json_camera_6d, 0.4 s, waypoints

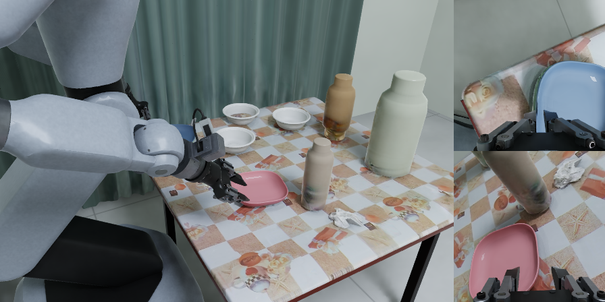R 43 97 894, 58 37 72, 14 83 -54, 41. L -246 -59 1249, 43 66 61, 89 -42 -18, 10. Camera 620, 0 -86 -51
{"right": {"position": [0.043, 0.097, 0.894], "rotation": [0.799, -0.418, -0.432, 0.145, 0.831, -0.537], "gripper": 0.041}, "left": {"position": [-0.246, -0.059, 1.249], "rotation": [-0.133, -0.623, 0.771, 0.891, -0.416, -0.182], "gripper": 0.010}}

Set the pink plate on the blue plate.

{"right": {"position": [0.042, 0.097, 0.895], "rotation": [0.801, -0.416, -0.432, 0.143, 0.832, -0.536], "gripper": 0.040}, "left": {"position": [-0.248, -0.069, 1.240], "rotation": [-0.133, -0.623, 0.771, 0.891, -0.415, -0.181], "gripper": 0.017}}
